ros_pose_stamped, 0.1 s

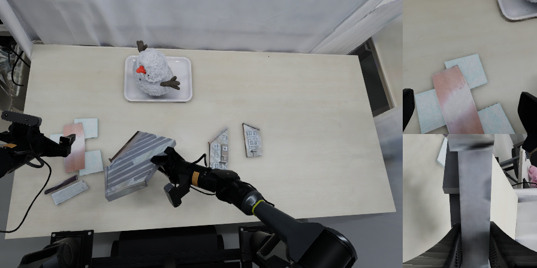R 248 38 173, 32 81 -50, 53 28 80, 20. L 326 326 193, 56 -13 -82, -23 -97 0, 96. Camera 154 -1 871, 25 -13 -96, -1 -99 13
right_pose: {position: {x: 0.2482, y: 0.0381, z: 0.1731}, orientation: {x: -0.327, y: -0.802, z: -0.500, w: 0.005}}
right_gripper: {position: 0.0203}
left_pose: {position: {x: 0.3258, y: 0.3260, z: 0.1928}, orientation: {x: 0.947, y: -0.113, z: 0.299, w: 0.034}}
left_gripper: {position: 0.0958}

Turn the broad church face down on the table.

right_pose: {position: {x: 0.2499, y: 0.0464, z: 0.1379}, orientation: {x: -0.177, y: -0.872, z: -0.449, w: -0.084}}
right_gripper: {position: 0.0000}
left_pose: {position: {x: 0.3258, y: 0.3259, z: 0.1925}, orientation: {x: 0.947, y: -0.113, z: 0.299, w: 0.034}}
left_gripper: {position: 0.0967}
